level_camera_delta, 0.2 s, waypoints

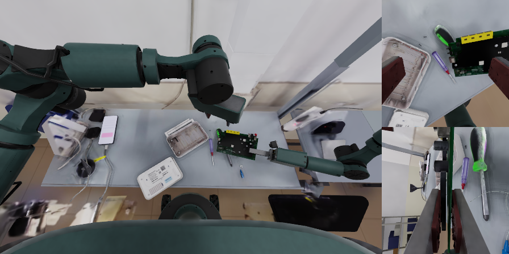R 246 505 121, -88 35 32, 40 91 12, 6. L 101 420 220, 26 96 4, 84 -21 -51, 70. Base. Head 0 66. Camera 626, 0 91 41, 100 0 0

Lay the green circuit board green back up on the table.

R500500500500500500494 L490511495500502503499 B500500500
